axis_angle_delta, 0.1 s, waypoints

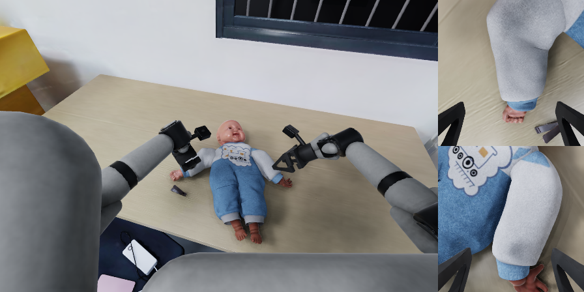R 566 -161 92, 20 65 -73, 71 -61 -35, 78. L 582 179 103, 35 -7 -93, -78 -58 -25, 89. Base. Camera 64 60 691, 70 0 -71, 0 -100 0

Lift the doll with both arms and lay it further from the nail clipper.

right position: 0.0 -0.4 -0.4; rotation: 0.20 0.23 -0.95 1.5; gripper: 7.9
left position: 0.4 -0.9 -0.5; rotation: 0.71 0.68 0.19 0.8
base: 0.0 0.0 0.0
